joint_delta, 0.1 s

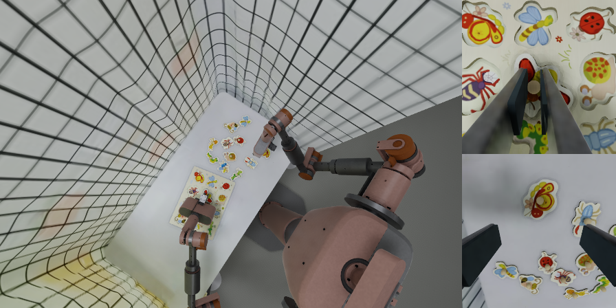R joints 126 -108 -85 -100 -26 136 164, 381 -245 96, -4 -1 -100, -6 100 -1, 78. L joints -117 -77 143 -103 -40 79 18, 469 103 35, 12 -50 -86, -97 -24 0, 11. Camera 398 -6 1213, 7 -11 -99, -83 -57 0

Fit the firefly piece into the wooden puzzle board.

R493501495494499495501500 L502496501511496496519489
